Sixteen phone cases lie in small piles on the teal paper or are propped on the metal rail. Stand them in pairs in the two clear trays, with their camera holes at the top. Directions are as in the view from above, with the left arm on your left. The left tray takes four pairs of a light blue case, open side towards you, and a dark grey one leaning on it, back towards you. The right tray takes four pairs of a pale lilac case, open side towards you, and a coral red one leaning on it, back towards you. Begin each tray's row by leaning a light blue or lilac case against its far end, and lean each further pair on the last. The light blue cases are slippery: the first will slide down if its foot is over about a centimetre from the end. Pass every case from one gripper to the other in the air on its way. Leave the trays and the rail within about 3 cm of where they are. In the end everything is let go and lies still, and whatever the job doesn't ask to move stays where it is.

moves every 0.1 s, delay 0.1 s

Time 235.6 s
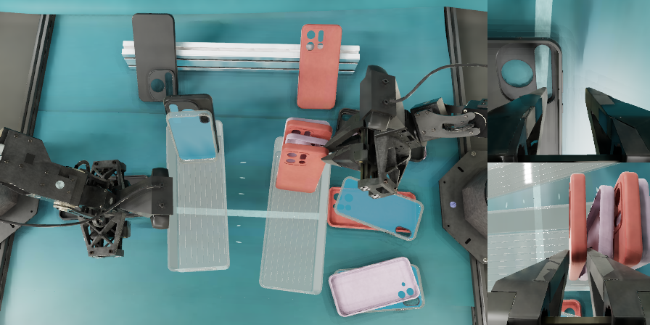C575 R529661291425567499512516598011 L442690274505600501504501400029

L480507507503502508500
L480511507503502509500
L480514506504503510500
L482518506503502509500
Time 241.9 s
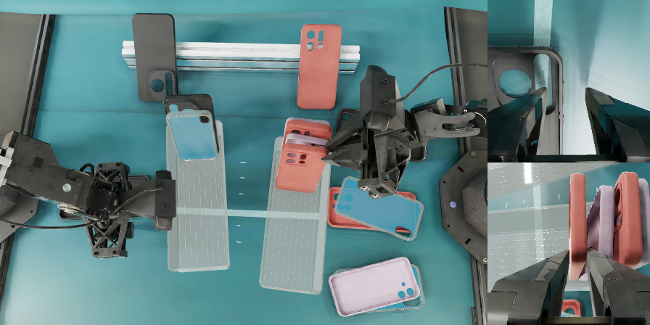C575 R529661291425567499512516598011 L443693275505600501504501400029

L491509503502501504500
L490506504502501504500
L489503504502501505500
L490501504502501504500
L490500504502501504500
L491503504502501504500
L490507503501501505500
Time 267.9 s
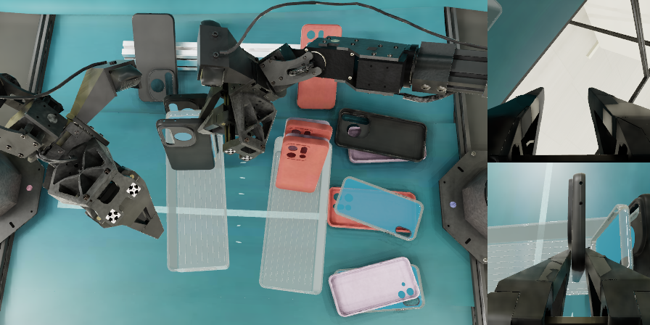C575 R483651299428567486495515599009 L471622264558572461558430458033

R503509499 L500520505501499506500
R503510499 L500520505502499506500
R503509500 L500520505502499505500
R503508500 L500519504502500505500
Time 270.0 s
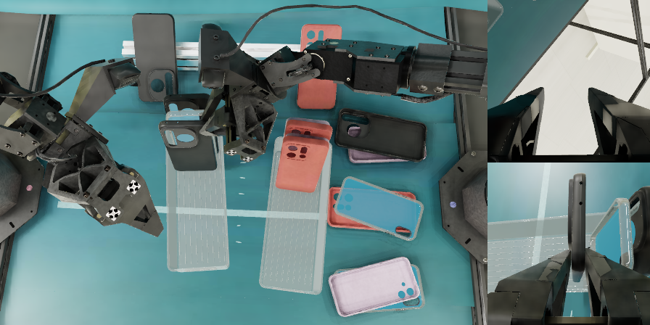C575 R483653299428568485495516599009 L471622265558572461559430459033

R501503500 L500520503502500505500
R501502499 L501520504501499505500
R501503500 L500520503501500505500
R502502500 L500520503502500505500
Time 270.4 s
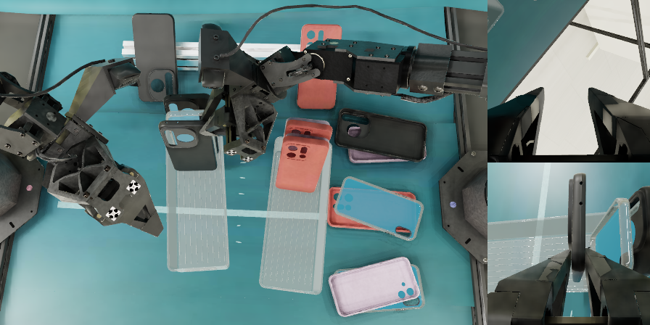C575 R483653299428568485495516599009 L471622265558572461559430459033

R501502500 L500520504502500506500
R501505502 L500520504502500506500
R502506504499500499492 L501520504502500505500
R502507505498500498492 L501520504502500505500
R501507505 L501519504501500505500
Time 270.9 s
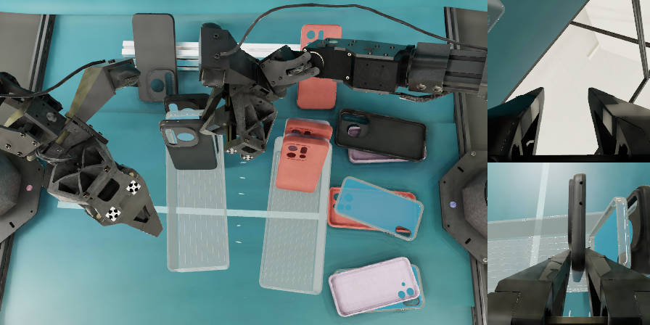C575 R484653300429568485495516599009 L471622265558572461559431459033

R501507505 L501520504502500505500
R500505507 L501520504502499505500
R500504506 L501520504502500505500
R499503504 L500520503502500506500
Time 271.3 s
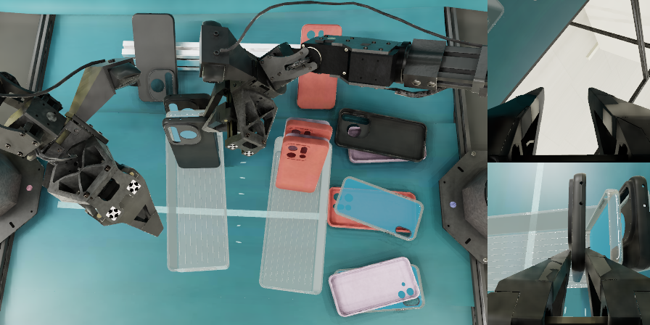C575 R484656302430569485495517598009 L471622265558572461559430459033

R499504501 L500519504502500505500
R499504500 L500520503501500505500
R500505499 L500519503501500505500
R501506500 L500519504502500505500
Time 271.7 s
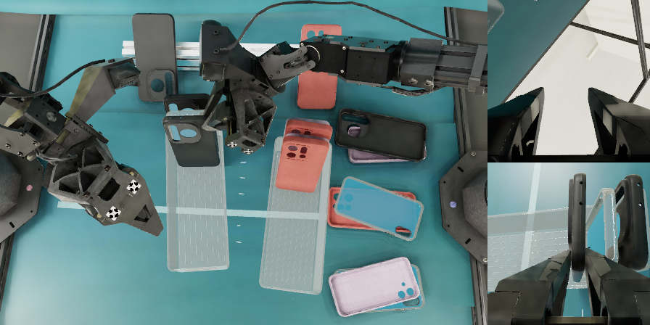C575 R484657302429569484495517598009 L471622265558572461559430459033

R501507499 L500520504502500505500
R501507501 L500520504502500505500
R501508500 L500519504502500505500
R500500500500500500492 L500520504502500505500
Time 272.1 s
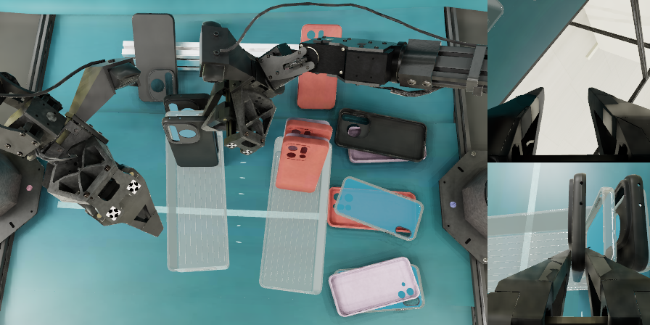C575 R483657303429568484495517598009 L471622265558572461559430459033

L500520504502500505500
L500520504502500505500
L500520504502500505500
R500501499500500500514 L500520504502500505500
R500500500500500500506 L500520504502500505500
L500520504502500505500
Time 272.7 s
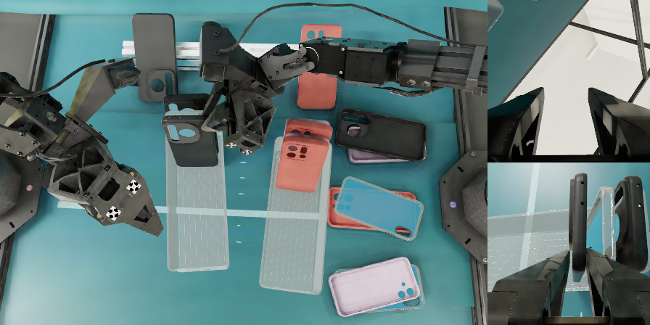C575 R483657303429568485495517598014 L471622265558572461559430459033

L501517503501500505500
L501512502501500503500
L501511502501500503500
L501511502501500503500
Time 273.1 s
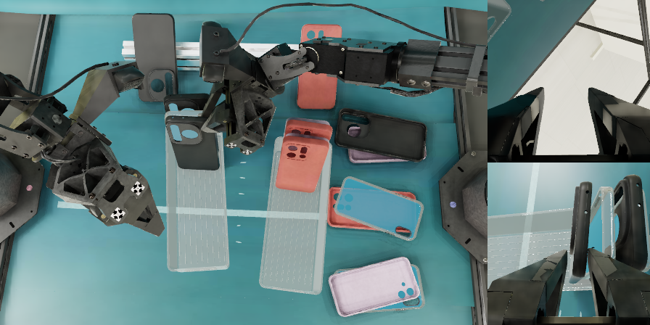C575 R483657303429569485495517598015 L471625265556573462560432458033

L501510502
L501509501
R502499501 L501509501
R503498501 L501509501
R506494501 L501510502500500503500
R509490502 L500510501500500503500
R514486503 L500508502
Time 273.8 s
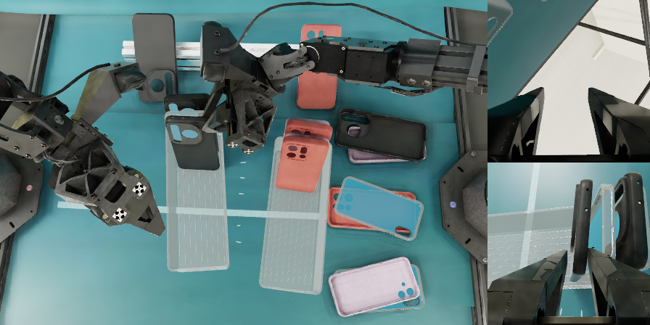C575 R484657303429569484495518598015 L471625265556574462560432458033

R518481503 L500507501
R522482494500499498500 L500507501
R525486484499497496500 L501506501
R522496473498495494500 L501506501
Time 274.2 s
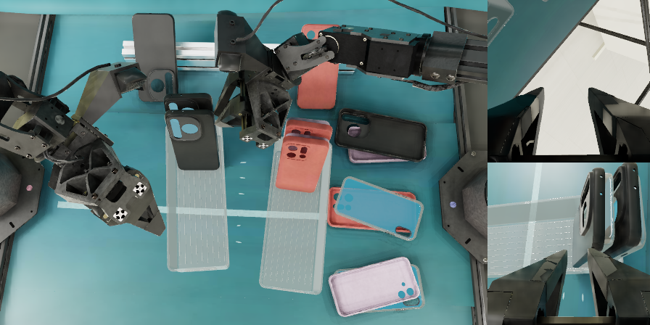C575 R490652303430570484495518598015 L471626265556574462561432458033

R519505464498494492500 L501506501
R516511459498493491500 L501506501
R516513458499492491515 L500506501
R517513460500493490515 L500505501
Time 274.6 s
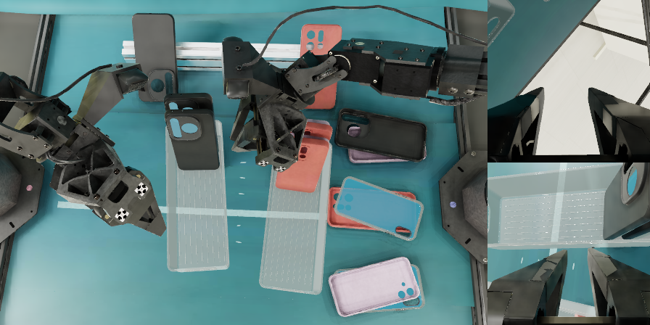C575 R496654292439576477492522597018 L471626265555574462561433458033

R518513461500494490508 L500504501
R513508471500495493500 L500503501
R515509473501495493500 L500503501
R519511471501495492500 L500503501
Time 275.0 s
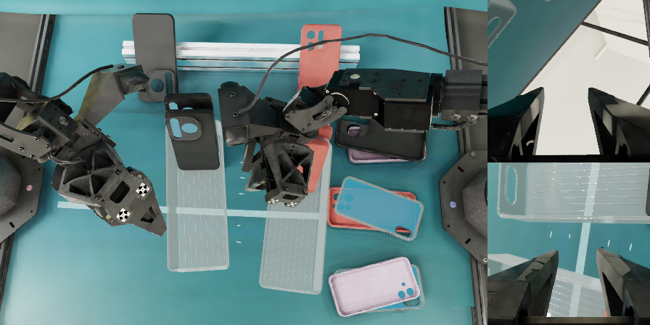C575 R501658281449582473488524596029 L471626265555574462561433458033

R523513464501494490500 L500503501
R518509472501495493500 L499502501
R519510476502495493500 L500503501
R523511475503495491500 L500503501
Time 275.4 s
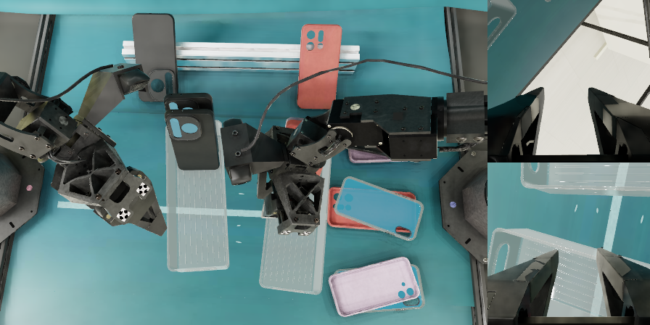C575 R508662271459587471486525596029 L471626266555574462561433458033

R528513469504494490500 L500503501
R521509476503495493500 L500503501
R523510479504496493500 L500503501
R528511479505496491500 L500503500
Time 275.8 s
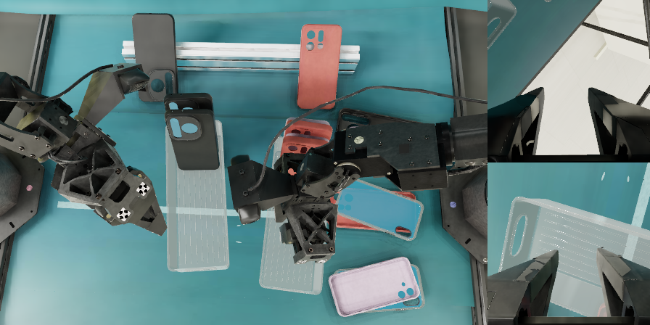C575 R515665263470591473484524596029 L471626266555574462561433458033

R533513474507494489500 L500503501
R524510480505495493500 L500503500
R527510484506495493500 L499502500
R531511486508496492500 L500503500
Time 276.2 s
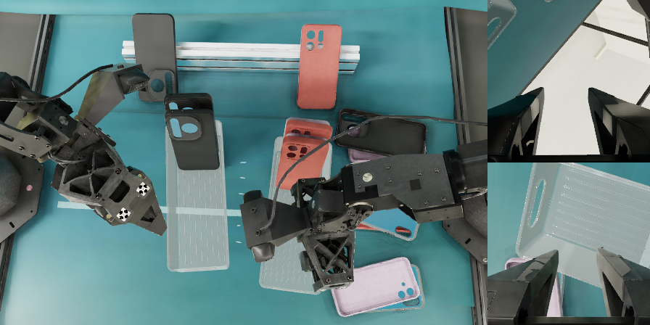C575 R524669256482596477483520596029 L471627266555574462561433458033

R535512483510495491500 L500503501
R526509486507495494500 L500503501
R524507491507496495500 L500502501
R523507494508497495500 L499502500
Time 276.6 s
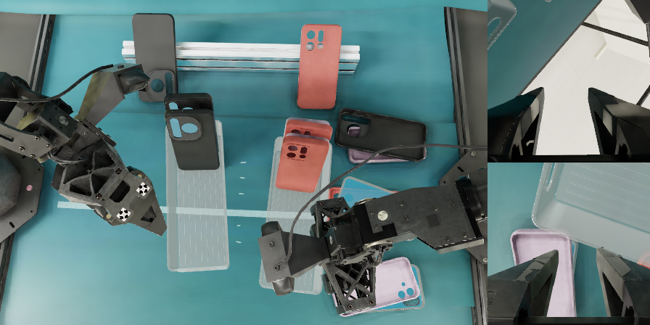C575 R533672251491599485480513597029 L471627266555574462561433458033

R523506494508497495500 L500503500
R521505494507497496500 L500503501
R517505497505498497500 L500503501
R513504498505498498500 L500503500
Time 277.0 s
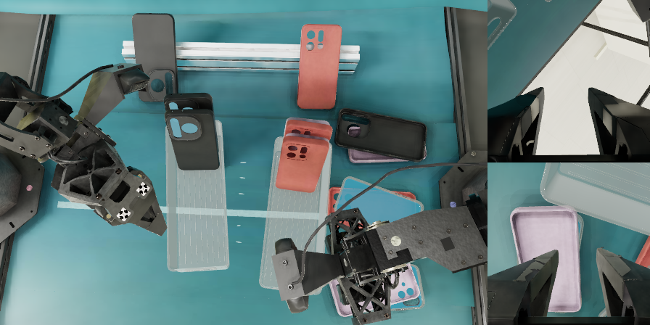C575 R540674249497600493479506598029 L471627266555574462561433458033

R512504498504498498500 L500503500
R511503499504498498500 L500503501
R511503499504497498500 L500503501
R512503499504498498500 L500503501
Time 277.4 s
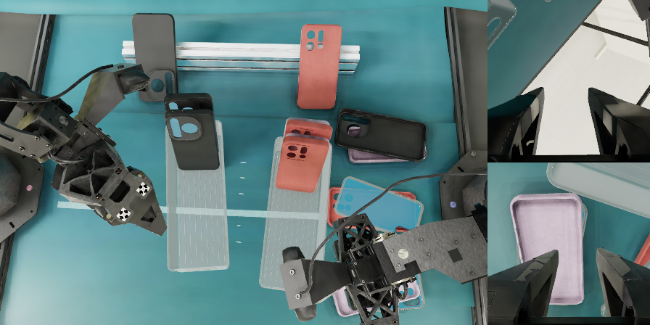C575 R543675248499600497478503598029 L471627266555574462561433458033

R510503499504498499500 L500503500
R507502499503498500500 L500503500
R505501501 L500503501
R503501501 L499502500
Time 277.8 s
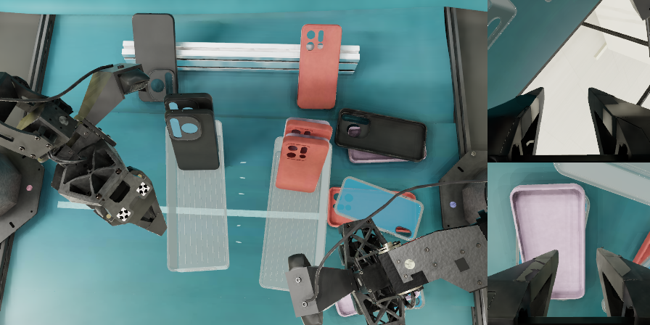C575 R545676248500600500477500597029 L471627266555574462561433458033

R503501501 L499502500
R503502500 L500503500
R503502501 L500503501
R503501501 L500503501
R503502501 L499503500
R503502501 L500503500
R503502501 L500502500
R503501501 L500503501
R503501500 L500503500
L500503500
L500502501
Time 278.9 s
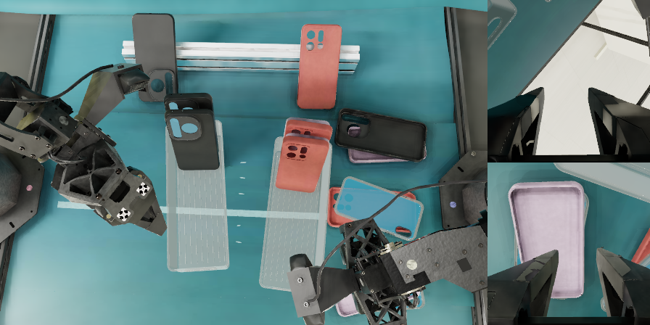C575 R546676248500600500477500597029 L471627266555574462561433458033

L500503500
L500502501
hold
L499502500
L500503500
L500502501
L500503501
L500503500
L500503500
L500503501
L500503501
R501502501
R502506501 L500503501
R502507502 L500502501
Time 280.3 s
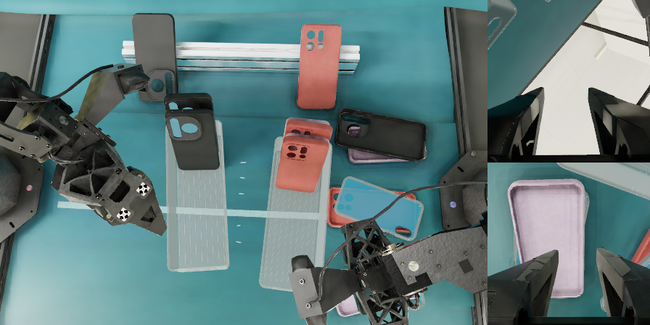C575 R546677248500600501476499597029 L471627266555574462562433458033

R501508502 L500502501
R502509503 L500502501
R502510502
R502510503 L500502500
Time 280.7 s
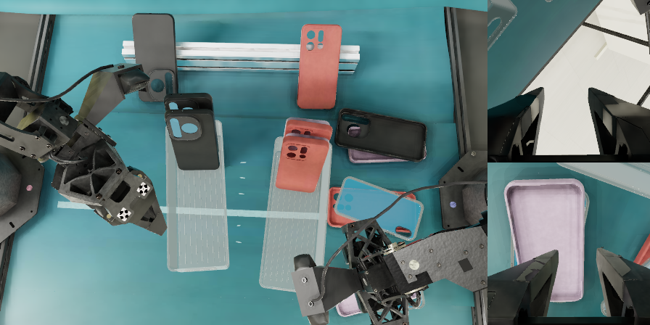C575 R547679248499600501476499597029 L471627266555574462562433458033

R502511503500499498500 L500502500
R503511504
R503512503
R502512504
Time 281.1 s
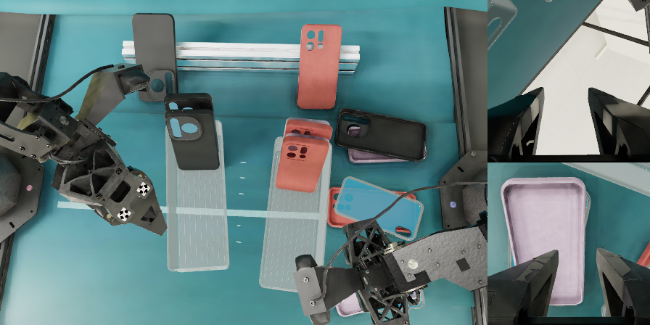C575 R548681249500600500475500597029 L471627266555574462562433458033

R501510504
R502510504
R502510505
R502511504500499499500
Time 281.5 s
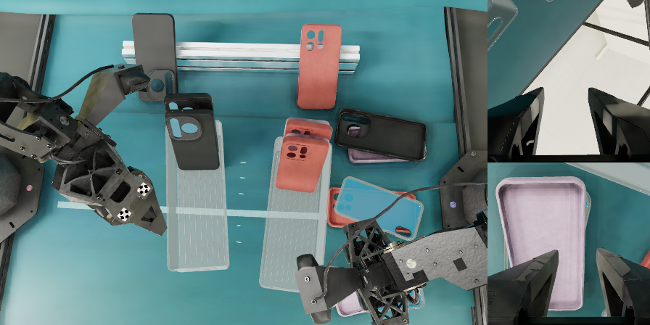C575 R549684249500600500475500597029 L471627266555575462562433458033

R502511504
R502511504
R501511504
R500511503
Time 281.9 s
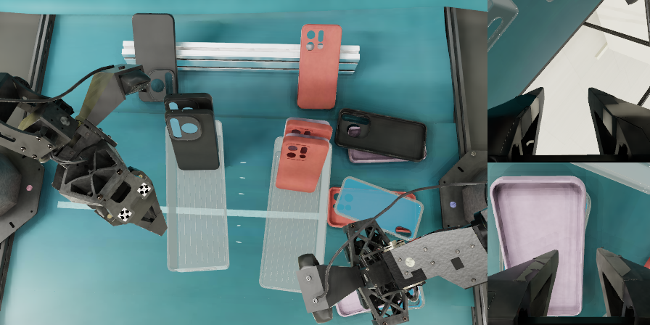C575 R549686250499600500474500597029 L471627266555575462562433458033

R500511503
R500512503
R500512503
R501510503
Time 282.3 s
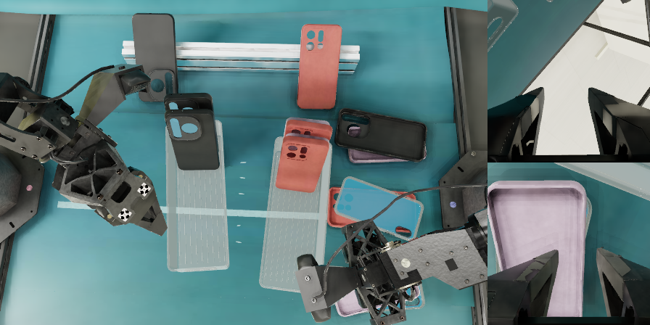C575 R549689250499600500474500597029 L471627266555575462562434458033

R501509503
R501508503
R501508503
R501508503
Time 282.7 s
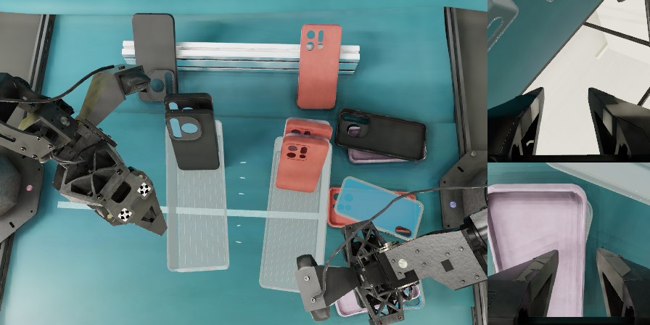C575 R549691250499600500474500597029 L471627266555575462562434458033

R501508503
R501508503
R501508503
R501508503
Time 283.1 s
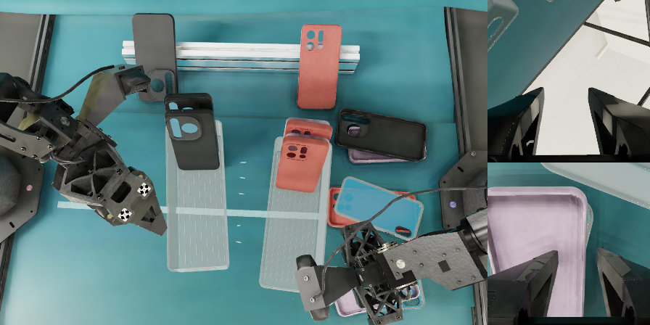C575 R549692250499600500474500597029 L471627266555575462562434458033

R500500500500500500500
hold
R500499502
hold
R500499501500500500471 L505499500
R500499501500500500471 L509498500501499499500
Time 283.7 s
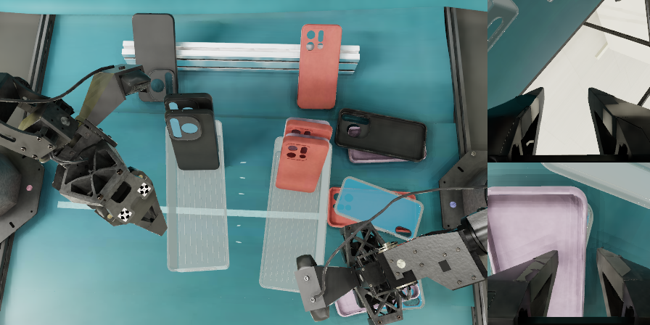C575 R549692250499600500474500597022 L471627266554575462562434458033

R500500501500500500485 L519493498501498498500
L526488497500497497500
L524488496500498497500
L520489497500499497500
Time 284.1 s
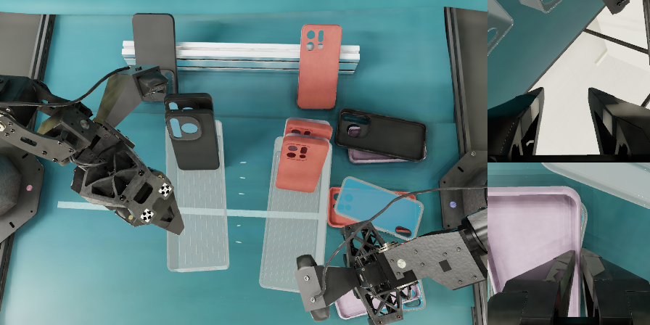C575 R549692250499600500474500597002 L477628266555575464563434459033

L512491497
L507491498
R501497502 L503492498
R500493501 L502491498
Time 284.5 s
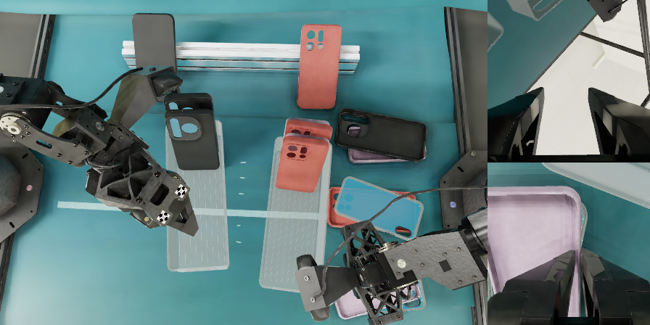C575 R549692250499600500474500597002 L480627266556575465563434459033

R500480501 L502491498
R498469500501499500499 L502491498
R490460498502496501499 L502493498
R485457497503493502499 L502492498
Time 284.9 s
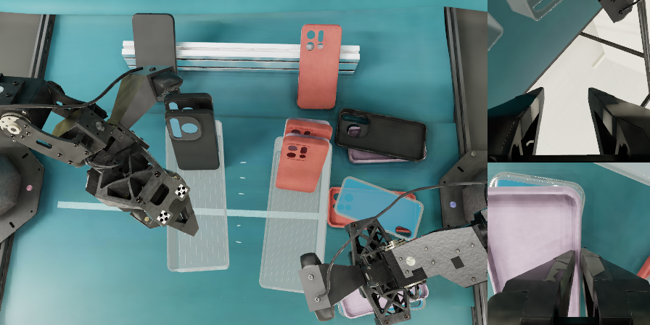C575 R550685250500600501474499596002 L480627266556575465563434459033

R485462497504493502499 L502491498
R481463496506489503499 L502491497
R476463494507485504499 L502491498
R479470494506487504499 L502492498
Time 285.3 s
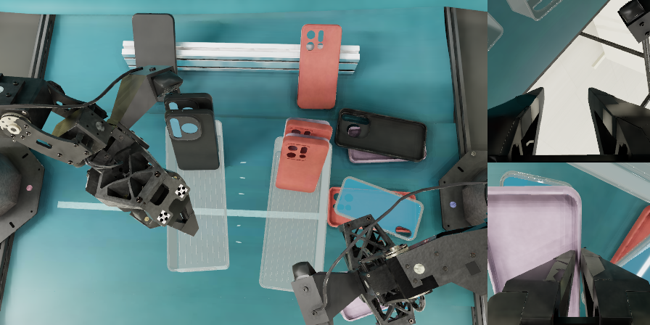C575 R546673251499600507464493593002 L480627266556575465563434460033

R477471495508486503499 L502493498
R474469494509484503499 L501495499
R479477495507488502499 L501497499
R477477494507486503499 L501497500
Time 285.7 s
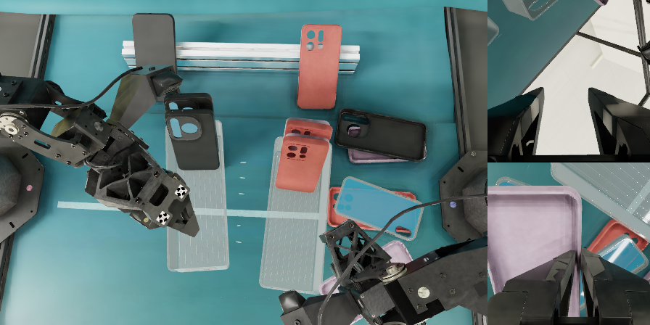C575 R540663251494599516449483584002 L481626265557574465563433460033

R473473494509483503498 L501496500
R469470494511481504498 L500497500
R469470493511481504498 L500497500
R469472493511480504498 L500497500
